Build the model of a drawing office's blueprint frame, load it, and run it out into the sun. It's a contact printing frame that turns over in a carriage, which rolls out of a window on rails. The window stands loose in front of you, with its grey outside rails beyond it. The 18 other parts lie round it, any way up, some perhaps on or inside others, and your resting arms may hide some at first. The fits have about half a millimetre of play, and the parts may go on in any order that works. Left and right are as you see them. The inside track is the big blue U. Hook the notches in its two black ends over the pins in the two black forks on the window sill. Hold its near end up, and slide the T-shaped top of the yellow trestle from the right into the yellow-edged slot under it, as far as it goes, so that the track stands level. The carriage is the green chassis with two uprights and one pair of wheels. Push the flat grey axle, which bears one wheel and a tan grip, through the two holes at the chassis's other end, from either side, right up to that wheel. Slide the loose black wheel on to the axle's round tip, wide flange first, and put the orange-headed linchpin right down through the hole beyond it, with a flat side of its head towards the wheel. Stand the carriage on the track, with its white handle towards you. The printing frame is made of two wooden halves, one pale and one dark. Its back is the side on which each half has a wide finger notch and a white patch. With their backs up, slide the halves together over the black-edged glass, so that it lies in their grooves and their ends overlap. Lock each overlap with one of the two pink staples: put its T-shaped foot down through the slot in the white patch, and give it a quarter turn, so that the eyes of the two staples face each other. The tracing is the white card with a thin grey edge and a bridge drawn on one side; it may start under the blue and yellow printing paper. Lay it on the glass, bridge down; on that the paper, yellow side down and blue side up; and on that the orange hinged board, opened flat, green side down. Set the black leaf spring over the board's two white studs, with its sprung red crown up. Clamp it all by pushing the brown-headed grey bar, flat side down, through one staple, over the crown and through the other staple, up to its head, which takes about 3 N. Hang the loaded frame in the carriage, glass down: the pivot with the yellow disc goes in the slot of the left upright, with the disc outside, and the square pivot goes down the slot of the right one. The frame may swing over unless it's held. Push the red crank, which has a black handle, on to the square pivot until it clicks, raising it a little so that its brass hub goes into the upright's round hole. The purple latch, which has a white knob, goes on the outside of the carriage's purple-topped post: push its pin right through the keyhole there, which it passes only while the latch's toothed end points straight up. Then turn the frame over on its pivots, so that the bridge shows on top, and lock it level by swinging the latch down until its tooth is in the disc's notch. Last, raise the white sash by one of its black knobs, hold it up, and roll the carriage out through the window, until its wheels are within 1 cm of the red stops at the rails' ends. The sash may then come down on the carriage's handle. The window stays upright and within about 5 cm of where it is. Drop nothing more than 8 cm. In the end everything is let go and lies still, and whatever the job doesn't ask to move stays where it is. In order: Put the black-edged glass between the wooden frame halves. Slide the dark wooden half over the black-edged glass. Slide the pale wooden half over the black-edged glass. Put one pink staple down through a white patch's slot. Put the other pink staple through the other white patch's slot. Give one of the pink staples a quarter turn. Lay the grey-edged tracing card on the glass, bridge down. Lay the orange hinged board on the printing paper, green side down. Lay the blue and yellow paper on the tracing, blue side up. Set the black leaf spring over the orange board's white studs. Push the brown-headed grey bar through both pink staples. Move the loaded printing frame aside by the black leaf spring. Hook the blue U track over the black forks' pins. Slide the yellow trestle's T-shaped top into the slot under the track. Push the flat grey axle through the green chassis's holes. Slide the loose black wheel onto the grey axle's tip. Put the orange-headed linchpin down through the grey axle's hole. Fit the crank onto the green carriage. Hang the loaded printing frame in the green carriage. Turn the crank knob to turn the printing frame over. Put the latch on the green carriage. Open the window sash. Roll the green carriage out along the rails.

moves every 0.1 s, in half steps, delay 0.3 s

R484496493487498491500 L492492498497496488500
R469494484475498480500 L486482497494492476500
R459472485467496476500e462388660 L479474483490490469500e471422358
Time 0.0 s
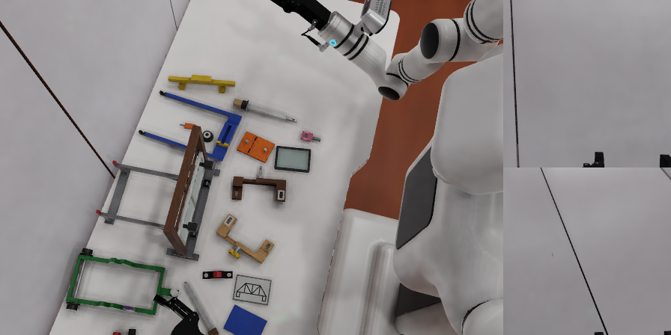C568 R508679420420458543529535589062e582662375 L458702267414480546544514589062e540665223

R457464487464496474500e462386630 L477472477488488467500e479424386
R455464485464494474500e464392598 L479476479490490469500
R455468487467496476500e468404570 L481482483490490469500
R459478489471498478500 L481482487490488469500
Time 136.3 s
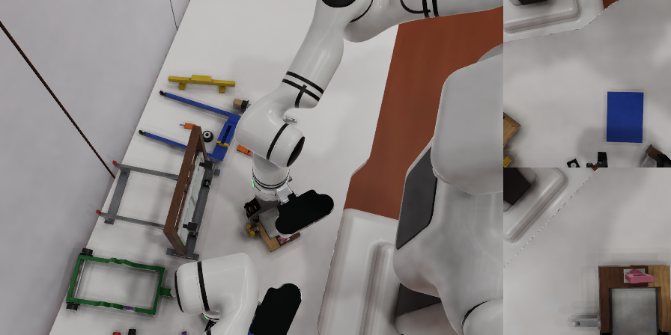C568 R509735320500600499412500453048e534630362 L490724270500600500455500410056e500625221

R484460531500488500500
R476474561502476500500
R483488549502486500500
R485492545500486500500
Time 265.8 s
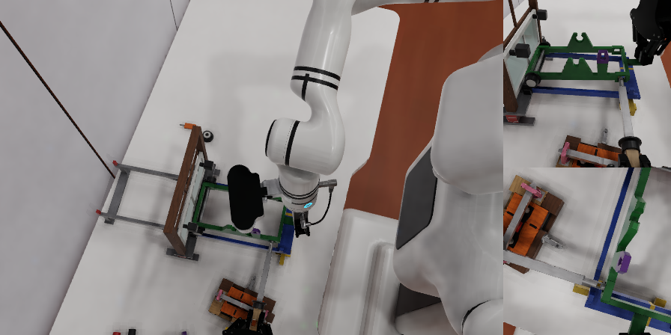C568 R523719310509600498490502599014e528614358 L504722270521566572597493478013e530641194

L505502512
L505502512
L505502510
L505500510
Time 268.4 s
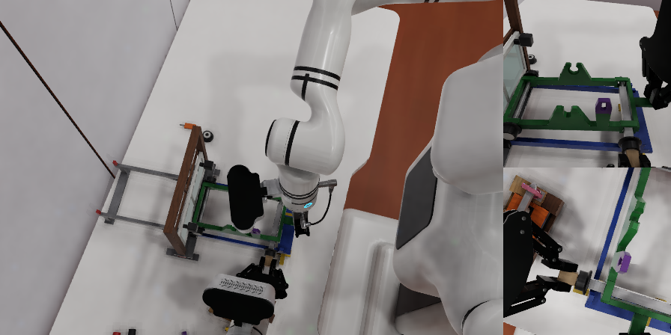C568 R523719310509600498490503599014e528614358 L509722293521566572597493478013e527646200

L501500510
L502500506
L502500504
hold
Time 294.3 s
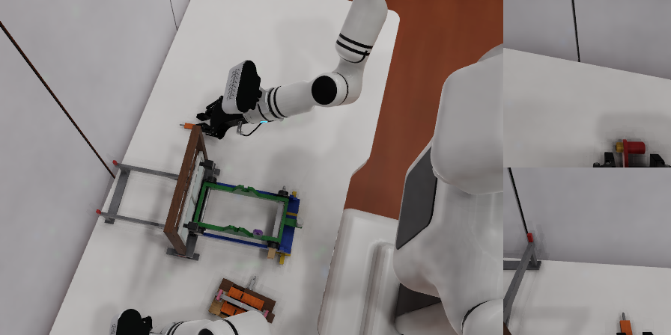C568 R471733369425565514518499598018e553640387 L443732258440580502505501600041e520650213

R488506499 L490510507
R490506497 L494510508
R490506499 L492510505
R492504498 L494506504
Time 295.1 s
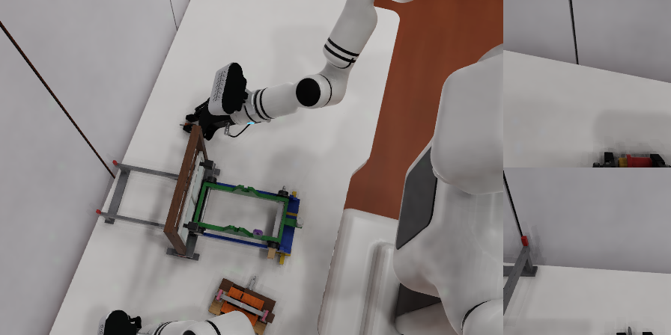C568 R467735369425565514518499598018e551641384 L439736258440580502505501600042e518651216

hold
hold
hold
R500502498498500500482 L498500502500500500460
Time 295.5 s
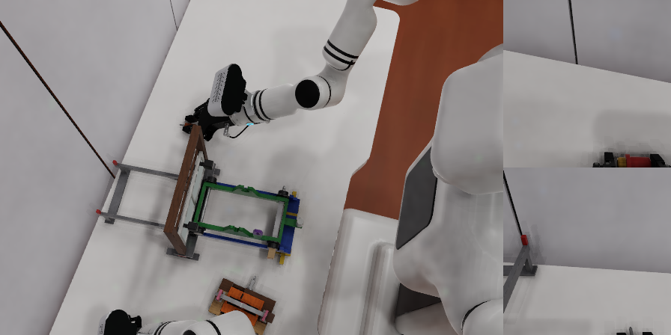C568 R466736369425564514518499598018e551642384 L439736258440580502505501600042e518651216

R500502498498500500482 L498500502500500500460
R500500498500500500490 L498500500500500500468
R500500500500500500490 L500500500500500500468
R500500500500500500490 L500500500500500500468
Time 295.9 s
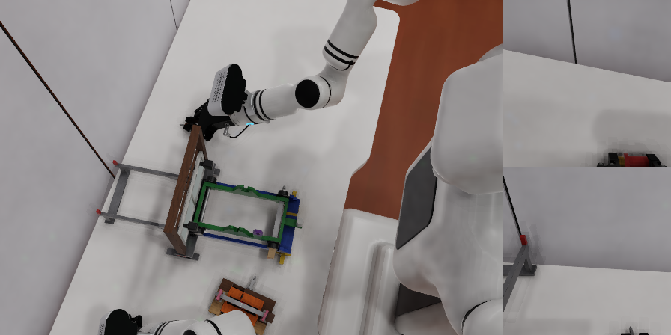C568 R466736369425564514518500598011e551641384 L439736259440580502505501600033e518651216

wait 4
R506478498496504496490 L500480498
R510456497492508494490 L502462498
R512456507489516489490 L516454495498510498490
R519474511485524483490 L534456494496520494490
R524484501481524481490 L545458489496524494490
R524484500481524481490 L549460489496524494490
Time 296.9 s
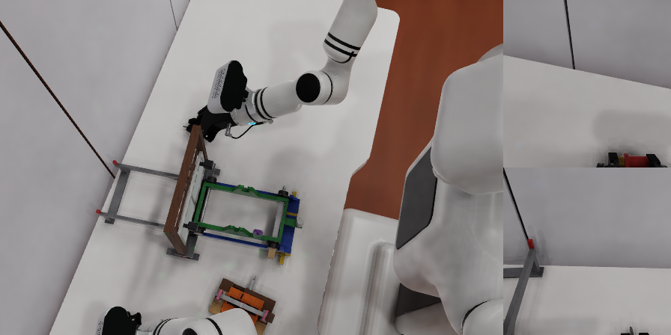C568 R470731368430570514524505597011e549636387 L441729260441581505509500600033e518648212

R526484500481524481490 L553466493497526492490
R526484496479522481490 L552466497499526492490
R528484494479520479490 L552468503500526494490
R527482492479520479490 L554470509498526494490
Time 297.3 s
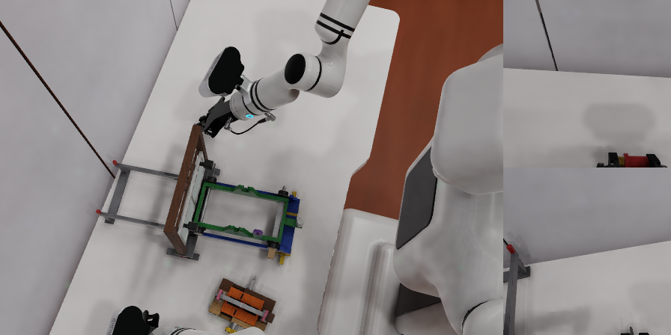C568 R476730366444582513542514590011e546628389 L451721261447584515528501596033e518640202

R527482488477520481490 L553474513498526494490
R529482488477522481490 L551474519500528494490
R531482488477522479490 L553476523502528494490
R529482484477520481490 L553478525502526496490
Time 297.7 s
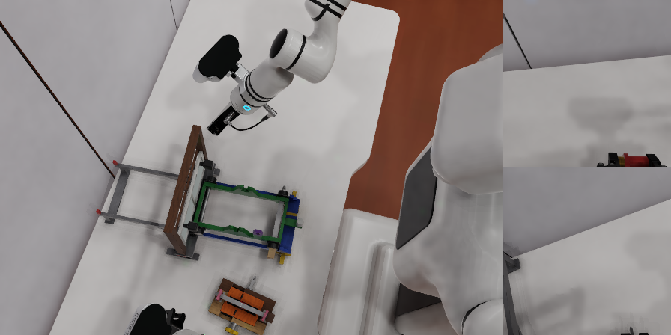C568 R483727363459591506556520580011e544620391 L462715264455586524546499589033e519631196

R529482484477520481490 L552482529502528496490e490460493
R531484484477520479490 L550484531500528496490e486460497
R533484484477522479490 L544480537502528498490
R537486482477522479490 L545484543504528498490
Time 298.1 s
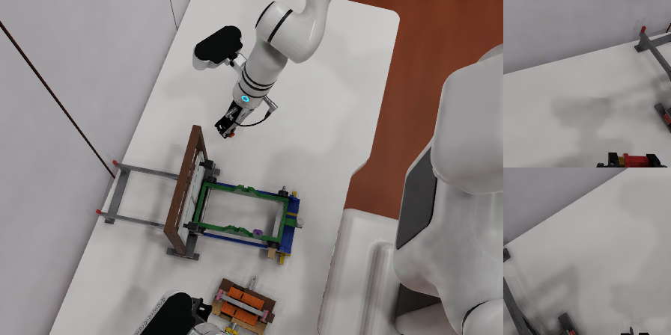C568 R490725358474596494570523568011e544615393 L474711270464587534564496577033e518624193

R537486480477522479490 L547488543504528498490
R537486478477522479490 L545488547504528498490
R538484476477522479490 L543490551504528500490
R538484476477524479490 L541492553504528500490
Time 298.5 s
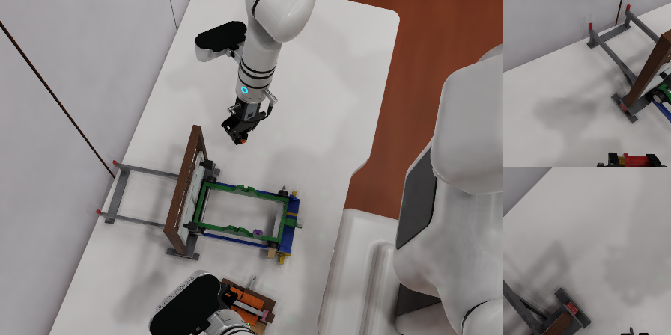C568 R497722353487597480582522552011e547615396 L483707278473586543578494562033e516619193

R536484474479524479490 L541492555504530500490
R536486472479524481490 L535494556506528502490
R534484468479524483490 L531496556506528502490
R536484470479526483490 L531498556504528502490e470496536
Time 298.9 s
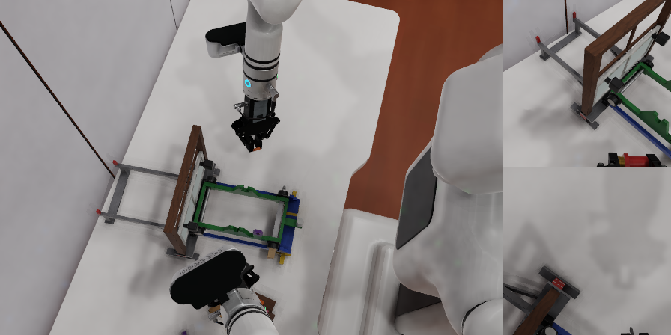C568 R504718347496594465593516534011e550617398 L492706288483585549590493544033e512618197

R532484468479528485490 L526496558504528502490
R530486470481528487490 L522496560506528504490
R524486469481528489490 L518498559506528504490
R522486469483530491490 L518502559504528504490
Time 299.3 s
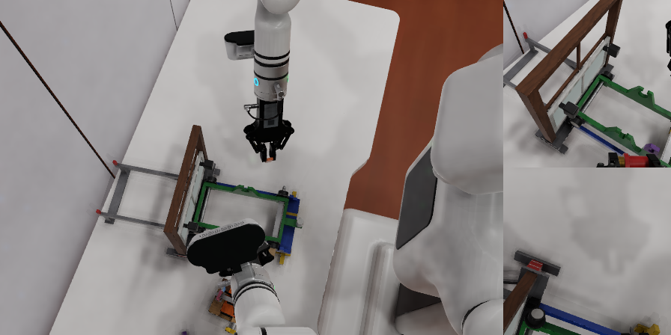C568 R511715339499587451599509513011e555620401 L498705299492583554597494524033e507619204

R513492485490518495490 L510500539502516502490
R511496489492516498490 L508500533502514502490
R507496484490522497490 L506504530502516504490
R513498483490518497490 L508500537504516502490
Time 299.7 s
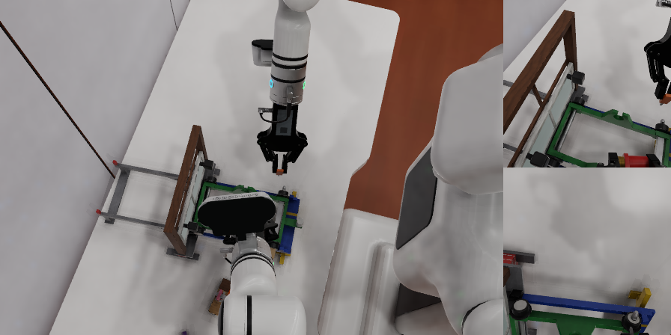C568 R515713333495581442600503495011e561622405 L501705310499582558600497507033e502619212

R508500495496510500490 L505500522502510500490
R506508500 L501500518500506500490
R502514502500502500490 L501502516500508502490
R502514500e508518497 L503502516500508502490
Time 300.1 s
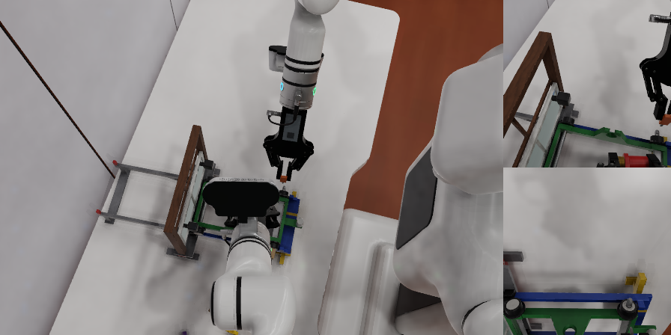C568 R516712329488577437598500482011e566624406 L502705315503581559600499497033e499619217

R504512498 L503502514500506502490
R504512498500502498490 L501502514502508502490
R504512498 L501504512500508502490
R504512500 L501502514500506500490
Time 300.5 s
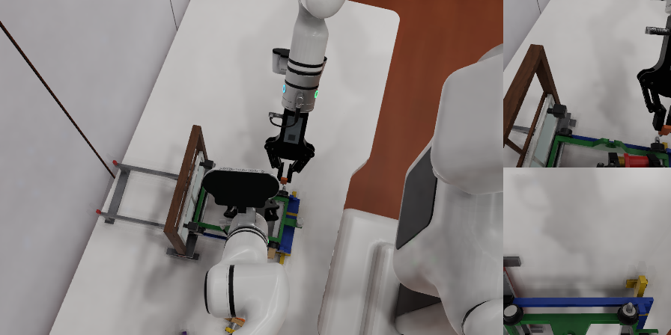C568 R516714329487577437598501480011e567626406 L502705319505581559600500491033e498619220

R502508500 L503500510
R502504500
hold
hold
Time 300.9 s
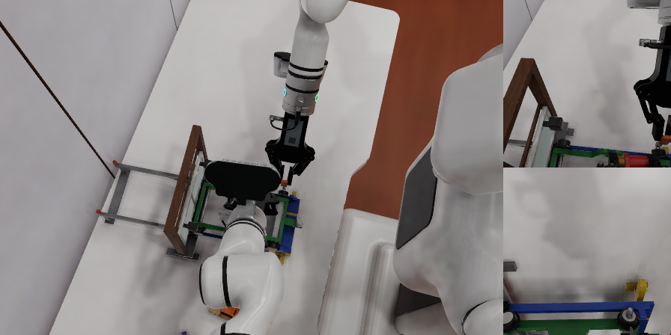C568 R517716329487577437598500479011e567627406 L503706321507580559599502486033e498619222

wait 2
R502508500500502500490
R504514500
R504514500
R500512500
R500510500
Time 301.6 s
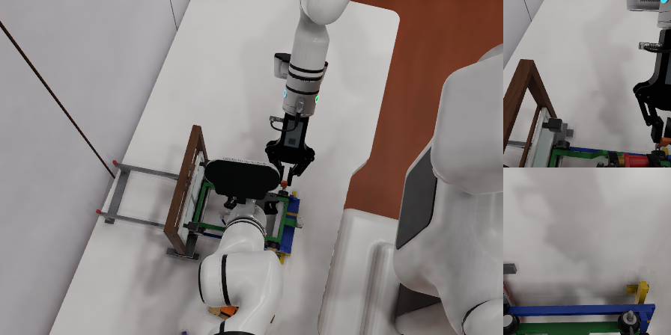C568 R517718328486577438598500479011e567628405 L503706321507580559599502486033e497619222

R502510500
R502510502
R500506500
hold
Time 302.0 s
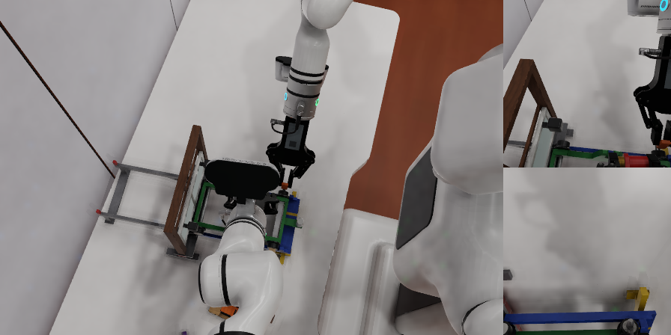C568 R517720328486577438598500478011e568629405 L503706321507581559599501486033e497619222

hold
hold
hold
R500504500
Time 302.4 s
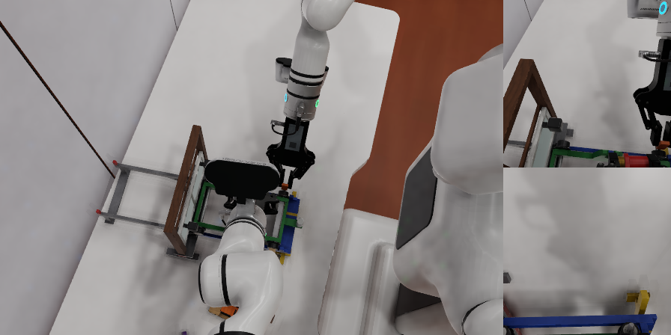C568 R517720328486577438598500478011e568630404 L503706321507581559599501486033e497619222

R500508500498502500490
R502510500
R502508500
R500502500
R500500500
hold
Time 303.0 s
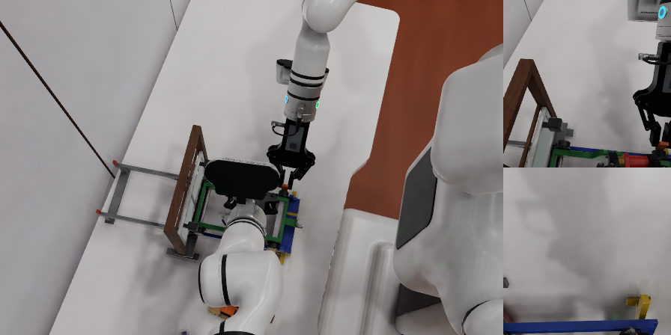C568 R517722328486576437598500478011e568631404 L503706321507581559599501486033e497619222

hold
R500500500500500500514
R502502500500500500508
R507484518500496500505
R512466537500494502500
R515476551502482504500
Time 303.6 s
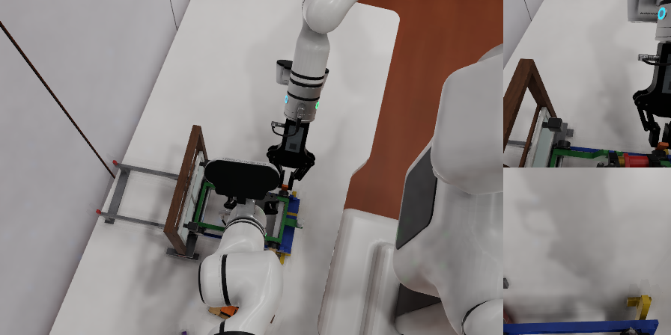C568 R517722328486576437597500478019e569631405 L503706321507581559599501486033e497619222

R525496554502468504500
R523502550502466506500
R522500539501466508500
R522500537503466510500
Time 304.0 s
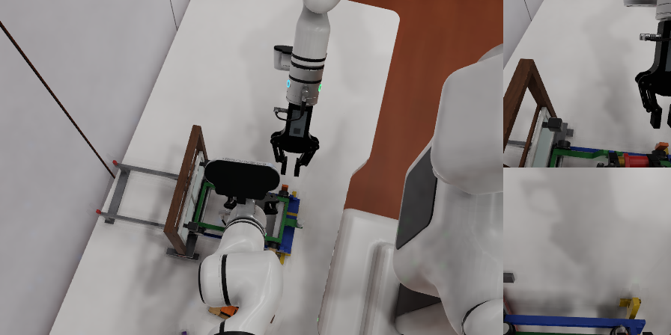C568 R521719338493577436600503492018e570629406 L503706321507581559599501486033e497619222

R518502537505466514500
R516502539507468516500
R513504543511470519500
R511504541515472521500
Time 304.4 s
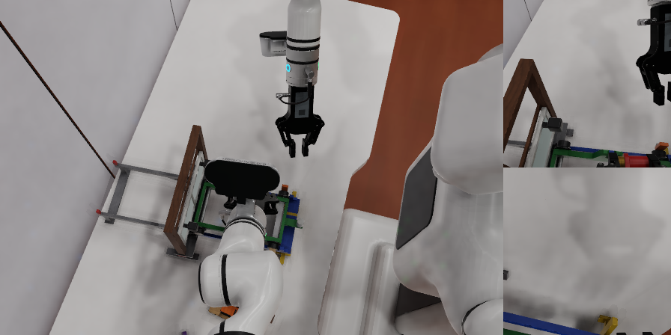C568 R525719346502578437598512518018e569628406 L503706321507581559599501486033e497619222

R512504539515474521500
R511506541517476523500e529490514 L503506522500496500490
R510508539519476523500e533490514 L507512547500490500490
R508506535521476523500 L514512561502492502490
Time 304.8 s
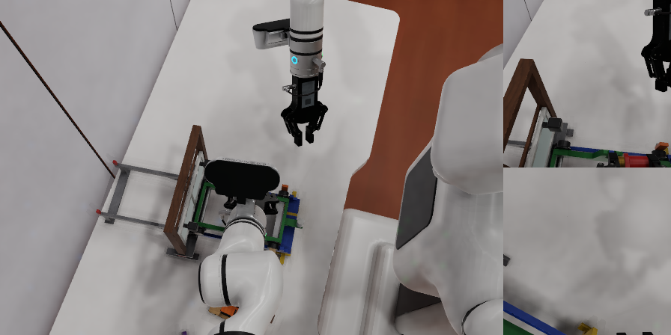C568 R528720353503583445589523540018e571626408 L503706321507581559599501486033e497620224

R504506532521478523500 L516512561502494502490
R504506532521480523500 L514512561500494502490
R504506530523480523500 L514508563500494502490
R502504528525480524500 L514512561502494500490
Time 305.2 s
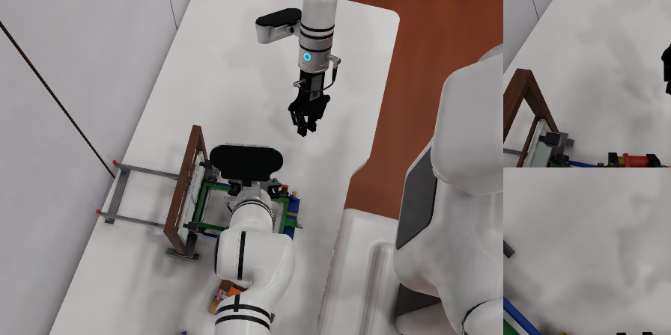C568 R529722359497590457575530558018e577623410 L504709331502581559600501495033e497624232

R500504526525480524500 L514518559502494500490
R499504522525478524500 L513526553500494500490
R499504518525478524500 L515528553502496500490
R497504516525478524500 L513536547
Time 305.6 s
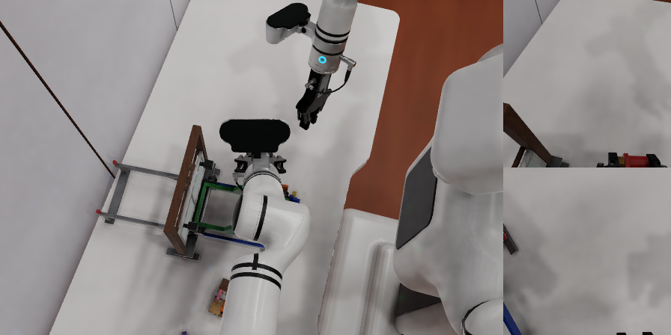C568 R530723364486595471561531573018e581620412 L505712342498581559600501501033e498630242

R497504516525478522500 L513542543502498500490
R497504510525478520500 L514546537
R498504506525480520500 L514546533
R500504500513488511500 L511528521
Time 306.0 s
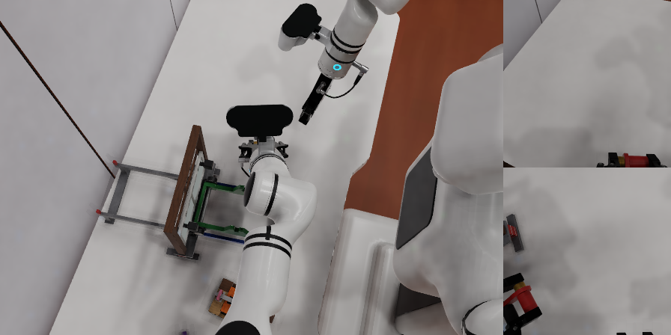C568 R529724368474595485544525586018e585621412 L506720351496581559600501505033e502636251

R500504498513486511500 L511522517
R494502504519482515500 L507526518
R498502496513486511500 L507520512
R496502498515486511500 L507516510e505496516
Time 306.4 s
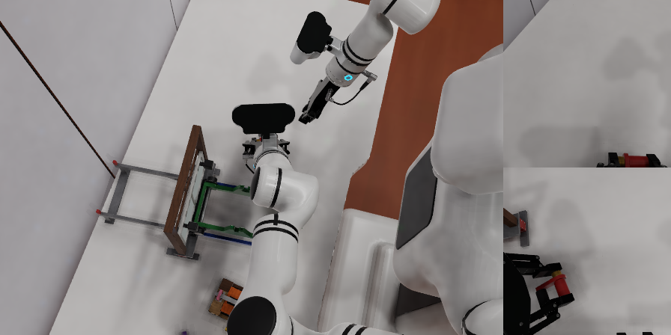C568 R528724369465593495531517594018e589627411 L508727356496581559600502505033e506641257

R494502498519482513500 L503518508e503496516
R496502494513486509500 L502512506
R494500496511486509500 L504508506
R492500496513484509500 L502512502
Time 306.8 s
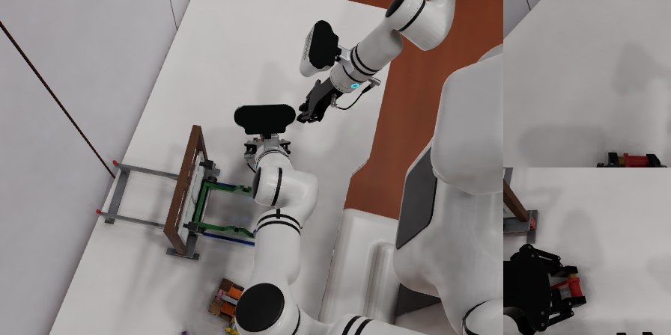C568 R527725369456590502518507598018e592632408 L508732357496581559600502505033e508642260

R494502494513484509500 L502514500
R494500496508490506500 L502508500
R494502496511488509500 L502506502
R490502493517478513500 L500508502
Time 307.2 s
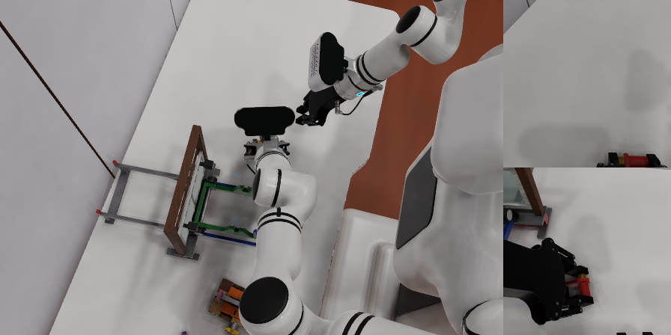C568 R525725368450587504507499600018e594636406 L508734357496581559600502504033e509642261

R495502492513484509500 L502506500e498492508
R496500500506496502500 Le496490506
Re492498501
hold
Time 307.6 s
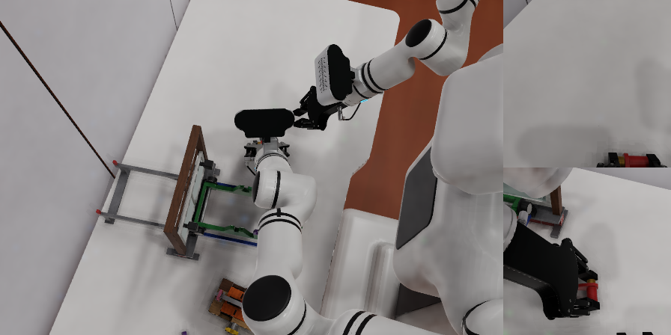C568 R524726367444583507497490599018e596638405 L509736358496580560600501505033e509643262

hold
R502500504
R502500504
hold
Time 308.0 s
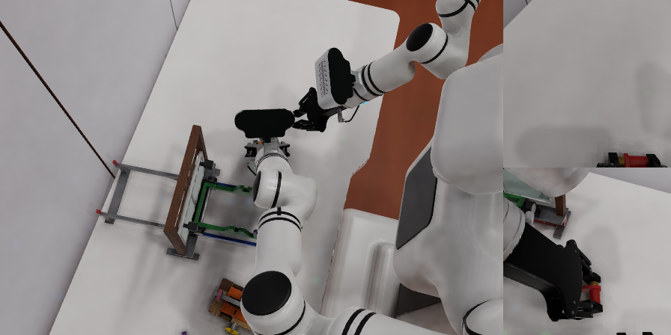C568 R524725366444583507497490599018e595639404 L509736358496580559600501505033e509642262

hold
hold
hold
hold
hold
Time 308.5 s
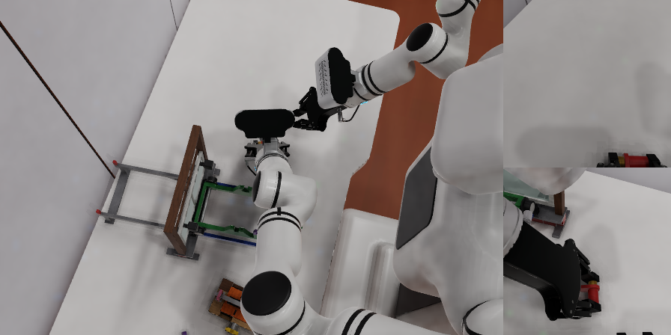C568 R524726367444583507497489599018e595639404 L509736358496580559600501504033e509642262

L500500500500500500514
L500500500500500500508
L500500500500500500506
hold
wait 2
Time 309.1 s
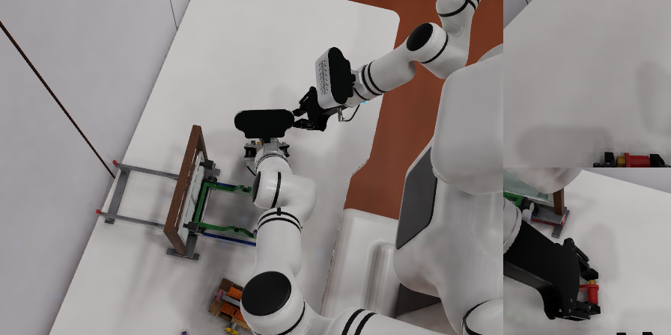C568 R524726367444583507497489599018e595639404 L508736358496580559600501504041e508641262

L500476492
L501452482
L487434479
L480434473
L481444479
L481444477
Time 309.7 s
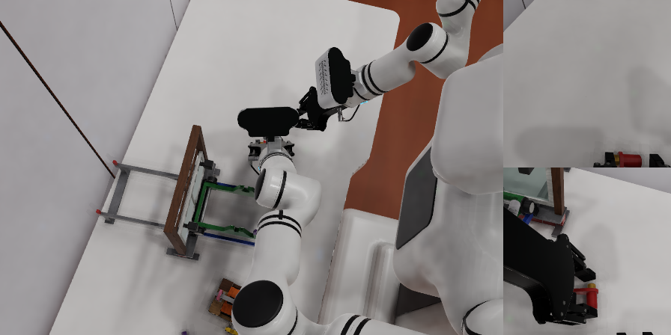C568 R524726367444583507497489599018e595639404 L510728354497581559600500504040e505638258

L484434471500496502500
L482428471
L481452481500498502500e481458483
L484468467492484500500e487466489
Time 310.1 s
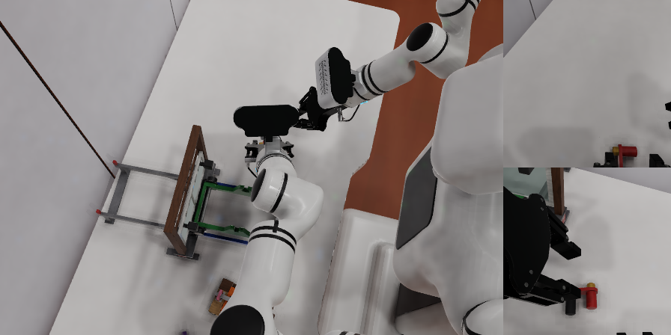C568 R524726367444583507497489599018e595639404 L509716349497581559600500505040e500632252

L489468445486474499500
L490474465492484501500
L484486461490482501500
L490488443486472497500
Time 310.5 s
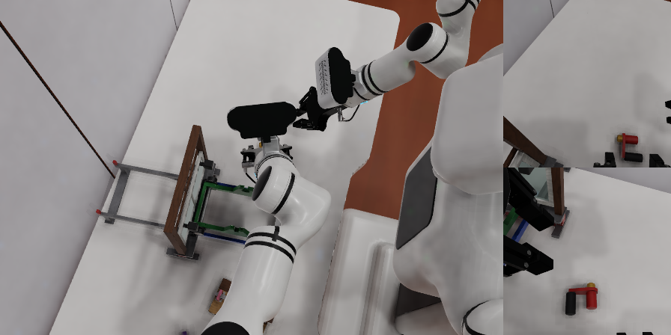C568 R524726367444583507497489599018e595639404 L508708341492584553599499516040e497625248

L492490463490484499500
L490494461490484497500
L494492443488476495500
L493494449490480497500
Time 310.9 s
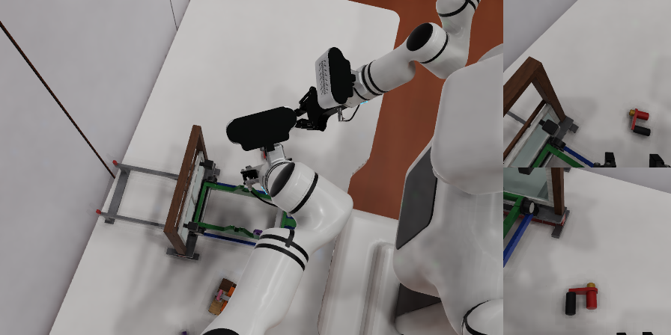C568 R524726367444583507497489599018e595639404 L505707331486589544596501529040e496623247

R497502490 L491496451492482498500
R493504480500498500500 L492498439490476493500
R492506475 L491500445490480493500
R491506477 L491500447490480493500
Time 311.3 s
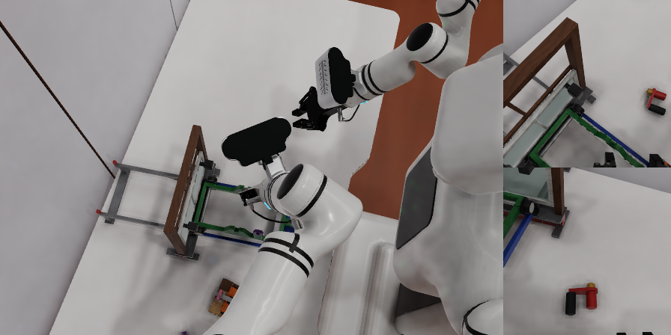C568 R524726367445583508497489599018e595640404 L505707320483592535590501544040e495621245

R492506475 L494502437490476493500
R492504475 L494502441490478493500
R494504476498498500500 L494506443493478492500
R492506475 L492508437493474492500
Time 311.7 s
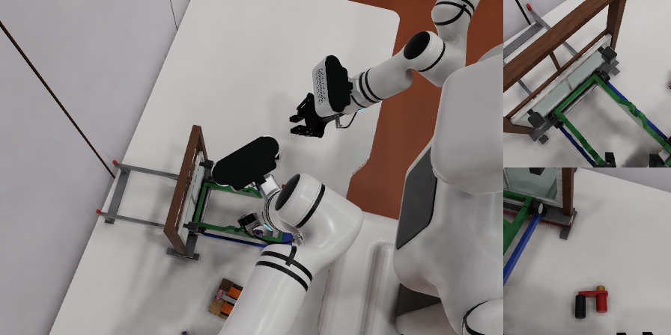C568 R522727362444583507496489599018e592643402 L503707307482596524582501558040e495620241

R493506478 L494508443492478494500
R497504486 L493512445493478492500
R500502494 L496516440491474487500
L493514449493478490500
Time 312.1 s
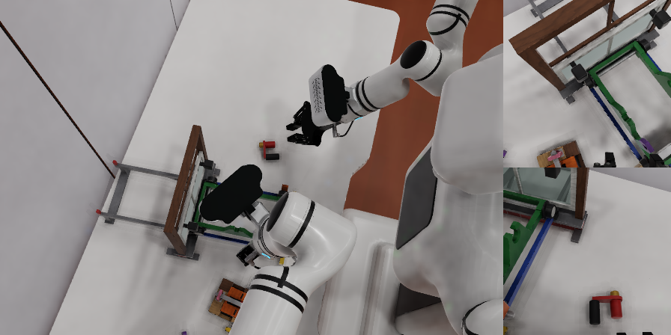C568 R521727358444583506495489599018e590645400 L502709295485598515571501570040e495619234

L493514457495480492500
L495518460497478492500
L494518462497478492500
L498512476496486494500
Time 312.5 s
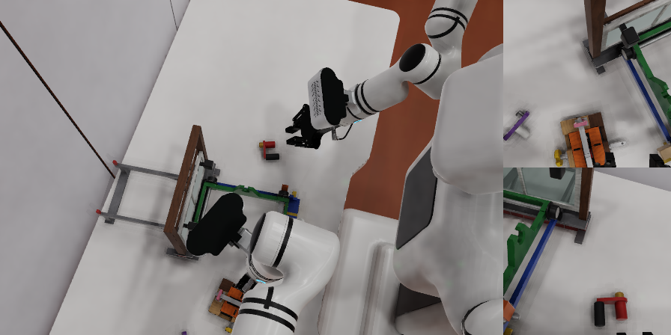C568 R521727358444583506495490599018e590646399 L502713284490599507560500580040e496619229

L497510482498490494500
L497512484498490494500
L495512484498488496500
L499508490500490496500
